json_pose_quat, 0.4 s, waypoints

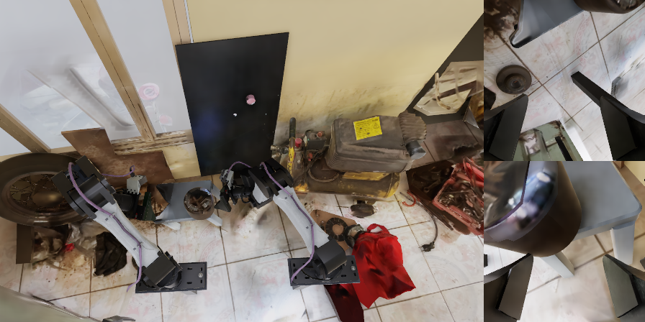R 351 100 180, 12 92 -38, 91 -26 -33, 86. L 243 376 319, 15 -51 -85, -33 -83 44, 87. Camera -112 34 1413, 46 -3 -89, -4 -100 1
{"right": {"position": [0.351, 0.100, 0.180], "rotation": [0.436, -0.716, -0.424, -0.344], "gripper": 0.086}, "left": {"position": [0.243, 0.376, 0.319], "rotation": [0.250, 0.950, -0.143, 0.116], "gripper": 0.087}}

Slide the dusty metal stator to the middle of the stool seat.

{"right": {"position": [0.321, 0.082, 0.173], "rotation": [0.378, -0.721, -0.444, -0.375], "gripper": 0.087}, "left": {"position": [0.200, 0.382, 0.309], "rotation": [0.147, 0.989, -0.002, 0.033]}}
